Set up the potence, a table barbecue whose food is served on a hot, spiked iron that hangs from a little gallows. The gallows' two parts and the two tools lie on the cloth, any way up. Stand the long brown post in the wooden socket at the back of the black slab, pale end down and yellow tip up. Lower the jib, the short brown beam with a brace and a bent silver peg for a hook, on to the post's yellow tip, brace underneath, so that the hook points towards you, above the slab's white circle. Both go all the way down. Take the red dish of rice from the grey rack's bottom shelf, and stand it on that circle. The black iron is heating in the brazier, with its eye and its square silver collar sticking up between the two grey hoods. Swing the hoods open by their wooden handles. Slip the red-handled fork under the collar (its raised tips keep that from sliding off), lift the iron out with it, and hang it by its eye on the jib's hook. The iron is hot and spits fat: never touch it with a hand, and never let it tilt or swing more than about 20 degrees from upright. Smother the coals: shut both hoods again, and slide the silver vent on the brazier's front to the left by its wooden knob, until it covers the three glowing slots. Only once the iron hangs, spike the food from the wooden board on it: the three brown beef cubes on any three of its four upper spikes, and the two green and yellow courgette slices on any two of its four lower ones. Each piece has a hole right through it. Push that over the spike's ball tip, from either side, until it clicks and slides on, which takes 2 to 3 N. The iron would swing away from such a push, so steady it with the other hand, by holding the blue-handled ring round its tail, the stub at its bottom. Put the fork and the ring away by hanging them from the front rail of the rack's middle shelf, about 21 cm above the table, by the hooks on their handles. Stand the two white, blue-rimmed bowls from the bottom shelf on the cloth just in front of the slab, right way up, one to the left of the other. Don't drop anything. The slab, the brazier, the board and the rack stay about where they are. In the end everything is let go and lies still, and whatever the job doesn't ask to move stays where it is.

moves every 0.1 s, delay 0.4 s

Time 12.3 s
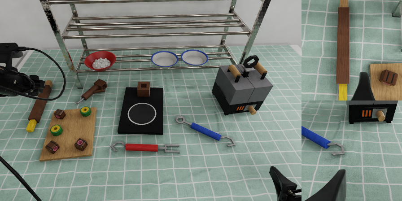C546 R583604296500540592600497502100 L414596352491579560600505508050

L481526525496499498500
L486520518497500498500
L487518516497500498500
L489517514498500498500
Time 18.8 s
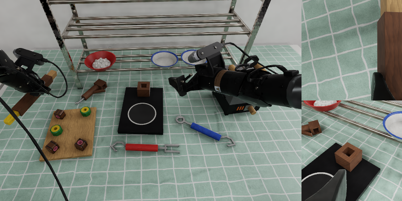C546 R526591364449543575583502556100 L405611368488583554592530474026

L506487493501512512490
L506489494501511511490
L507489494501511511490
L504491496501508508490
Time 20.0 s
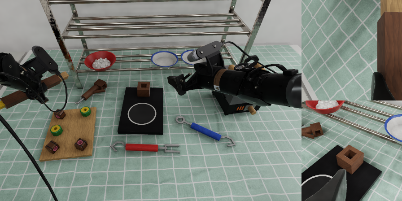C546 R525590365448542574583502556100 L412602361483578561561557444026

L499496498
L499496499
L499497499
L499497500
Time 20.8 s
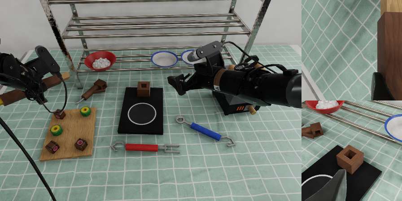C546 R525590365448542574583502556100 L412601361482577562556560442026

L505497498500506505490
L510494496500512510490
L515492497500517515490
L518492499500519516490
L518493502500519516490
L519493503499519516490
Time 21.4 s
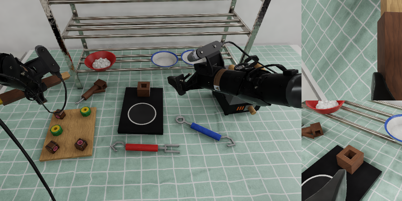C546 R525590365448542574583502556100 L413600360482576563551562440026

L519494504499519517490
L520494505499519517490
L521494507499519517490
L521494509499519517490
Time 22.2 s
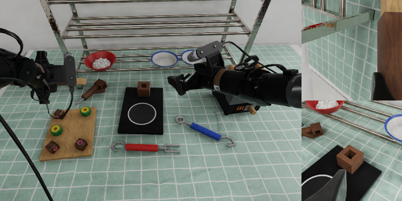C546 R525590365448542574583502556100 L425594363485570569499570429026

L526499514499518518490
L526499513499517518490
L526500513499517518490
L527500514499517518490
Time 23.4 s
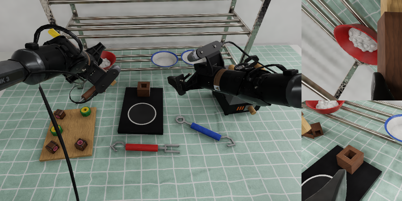C546 R525590365448542574583502556100 L454589378495562579426551456026

L536500510503515520490
L537500508504515520490
L537499507504514519490
L534499506504513518490
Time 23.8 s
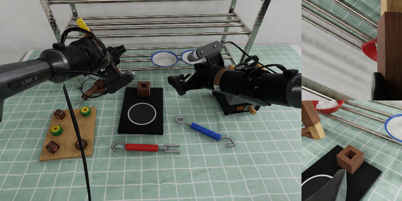C546 R525590365448542574583502556100 L468587382499558581411536473026

L524500504503509514490
L519501503503507513490
L515502503503505511490
L514502503503505510490
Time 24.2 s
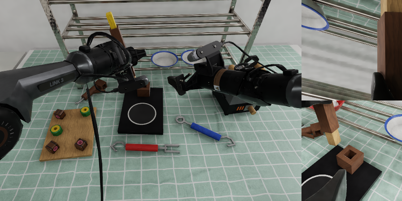C546 R525590365448542574583502556100 L482586385504554584402520492026

L512502503502504509490
L506502502501502507490
L503504502501501506490
L501506502501500505490
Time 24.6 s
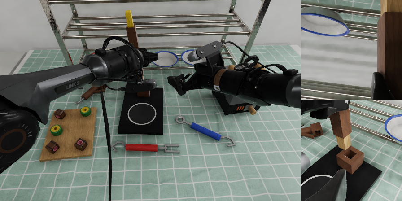C546 R525590365448542574583502556100 L489586385506551586401510501026

L501508502501500505490
L501509502501500504490
L500509501500499503490
L499511501
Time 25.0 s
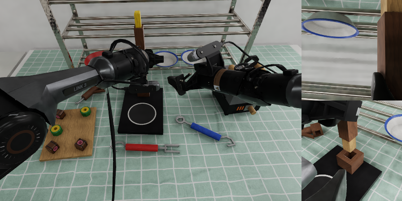C546 R525590365448542574583502556100 L492586386507550586400505505026

L498510500
L497509500
L497507500
L497506500
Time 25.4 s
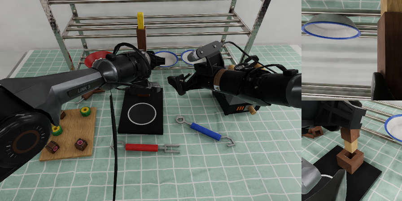C546 R525590365448542574583502556100 L493588386507549587400504506026

L497506500
L498506500
L498505500
L498503500
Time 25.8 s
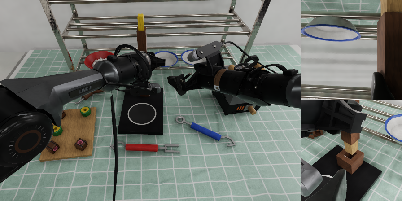C546 R525590365448542574583502556100 L493588386507549587400504506026

hold
hold
hold
hold
hold
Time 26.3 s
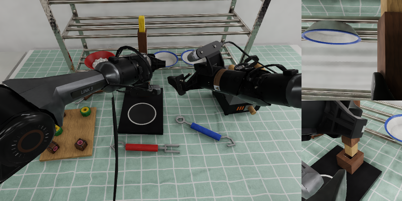C546 R525590365448542574583502556100 L493590386507550586400503506026

hold
L500500500
L501501500
L500503500
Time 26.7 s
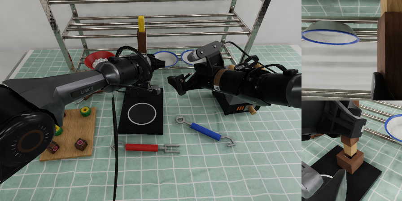C546 R525590365448542574583502556100 L493590386506550586400502506026

L499504501
L498505501
L497506501
L497505501
L498504501
L499502501
L499502501
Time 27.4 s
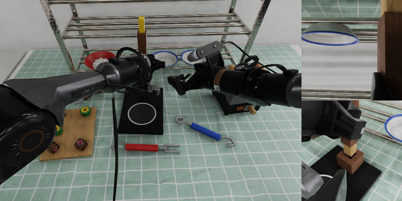C546 R525590365448542574583502556100 L493591386505550587400501506026

L499503500
L499503500
L499503501
L500502501
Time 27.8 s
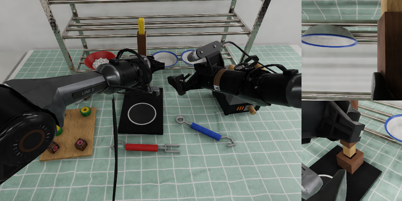C546 R525590365448542574583502556100 L493591386505550587400501505026

L500503501
L499504501
L499505501
L500506501
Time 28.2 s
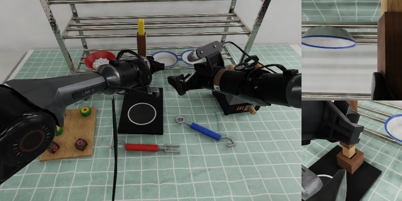C546 R525590365448542574583502556100 L492592386505550587400501505026

L500506501
L500507501
L499506500
L499505500
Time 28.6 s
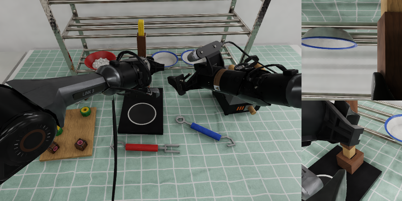C546 R525590365448542574583502556100 L492592386505549587400501505026

L499504500
L499503500
L500503500
L499503500
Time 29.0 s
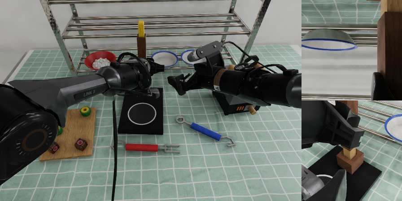C546 R525590365448542574583502556100 L492593386505549587400501505026

L500502500
hold
hold
hold
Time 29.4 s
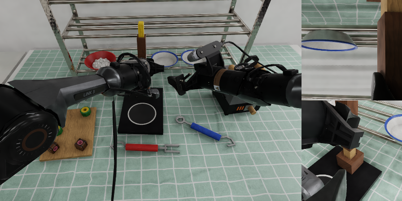C546 R525590365448542574583502556100 L492594386506549587400502506026

R504498500500502499500 L500503500
R508497501 L500504500
R515492500501505499500 L500509500
R520487499502507499500 L500512500
R530481497503510498500 L500514500
R535481496502512497500 L501514500
R531485496501510498500 L501510500
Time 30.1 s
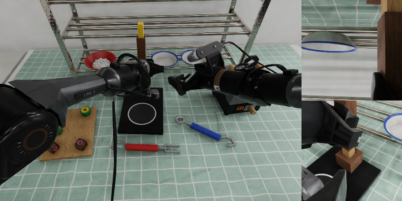C546 R526590365449543575583501556100 L492595386506550587400502505026

R527489495500509498500 L501506500
R524491494500507498500 L501502500
R522492493500507498500 L501500500
R520493494500506499500 L502500500
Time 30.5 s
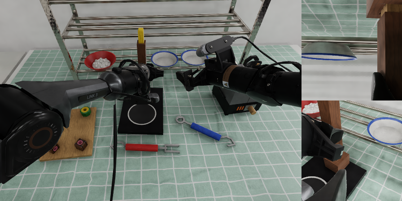C546 R534584364458541581588498547100 L492600386506550586400502506026

R517495495500505499500 L502500500
R516496495500505499500 L502500500
R514496495500504499500 L501500500
R514496495500504499500
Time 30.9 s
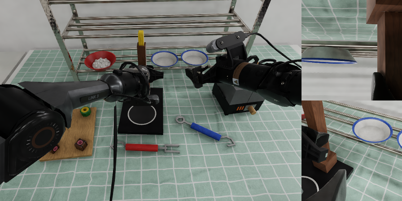C546 R539581362463542583591497542100 L492600386506550586400502505026

R514496496500504499500 L500501501
R512497496500503499500
R509498497
R507499498
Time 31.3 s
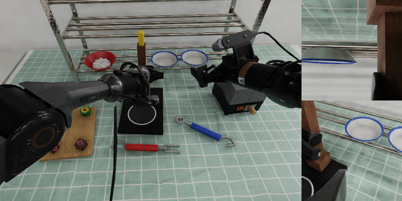C546 R543580361466542584592496539100 L492601386506550586400502506026

R506499498
R505499498
R505499498
R504500498
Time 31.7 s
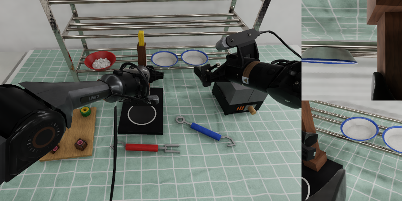C546 R544579360468542585593496537100 L492601386506550586400502506026

R503500499
hold
hold
hold
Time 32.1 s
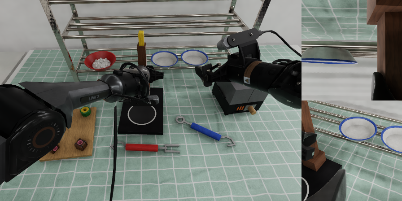C546 R545579360469542585593495537100 L492601386506550586400502506026

hold
R512496493499504500500 L500500500500500500516
R526491487499508499500 L500500500500500500516
R533488483499511498500 L500500500500500500514
R536489480498512498500 L500496496
R536492478498512498500 L501493493
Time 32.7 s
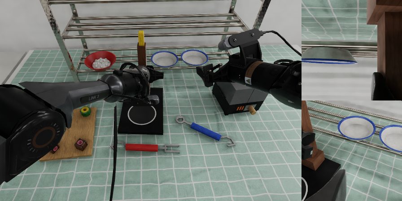C546 R546578359470542585593495535100 L492601386506550587400502506027

R535493478498511499500 L500492491
R534495475497511500500 L499488484
R533497473497511500500 L498485479500499499500
R531499472496510500500 L496484477500498499500
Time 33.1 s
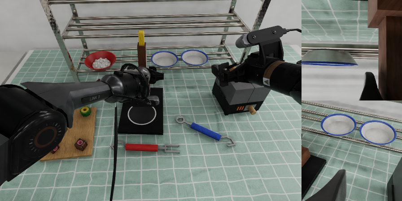C546 R558574353482543588597493524100 L493602386506550586400502506041

R529502469495509500500 L493486479499496496506
R526504467494508500500 L490490481497494494506
R523506466494508501500 L489493483496493492500
R520509464494506501500 L487496486495491490500
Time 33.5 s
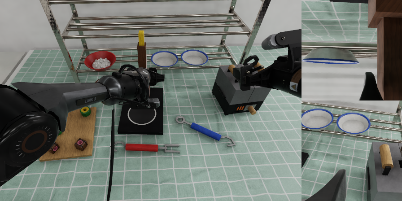C546 R569571343493545589599493511100 L493599381507551586400503507041

R517511462493505502500 L486498488494490488500
R514513463493504502500 L485499490494490487500
R508515462492502503500 L484499489494489485500
R505517461492501503500 L484500489493488484500
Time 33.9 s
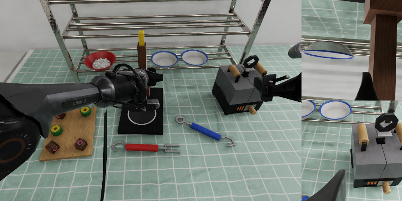C546 R578572332501550586600494502100 L491597376507553585401510502046

R502515467493500503500 L488499490494490486500
R499513474494499503500 L489500489494489484500
R497511480496498503500 L489500487493488482500
R497507488497498502500 L487499486492487480500
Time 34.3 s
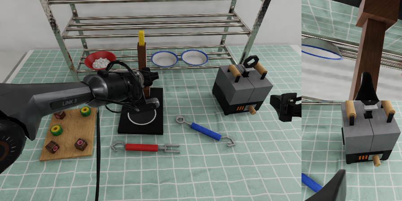C546 R581576319503557582600498498100 L486598373505557582403523489046

R497504494 L488498485492486478500
R498501499 L489498485493486478500
L491498485493486478500
L492497485493486478500
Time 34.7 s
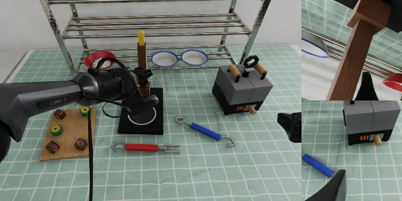C546 R581579310501560580600501498100 L482599370505562578411537476046

L492497485493485478500
L492497486493485478500
L491497487493485478500
L491497489493485478500
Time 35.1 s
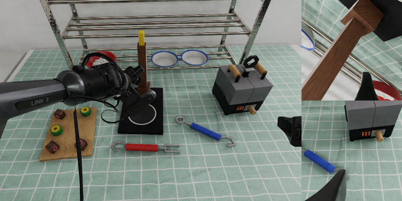C546 R581579310500561579600501499100 L478599365507567574426553459046

L491497490493484478500
L492497491494484479500
L492497491494484479500
L492497492494483479500
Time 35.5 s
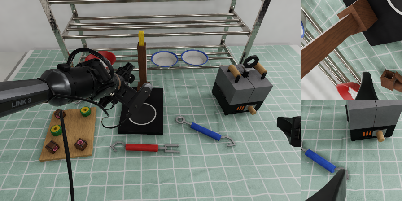C546 R581579310500561579600501499100 L475600361510571570446563444046

L491497492494483479500
L490498494494483479500
L488499496494483480500
L487500499493482480500
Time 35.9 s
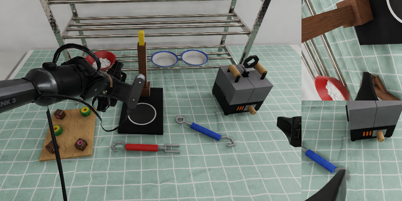C546 R581579310500561579600501499100 L472600358512573567471567432046

L486501500493482481500
L485503502492481481500
L483505503492481482500
L481508505491481483500
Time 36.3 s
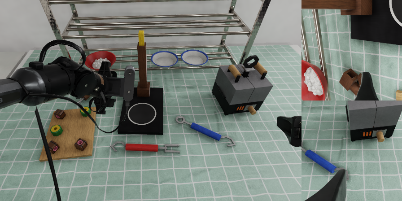C546 R581579310500561579600501499100 L468602357514575564498565424046

L479511507490481483500
L478513509490482483500
L478513510490482483500
L477514512491483483500
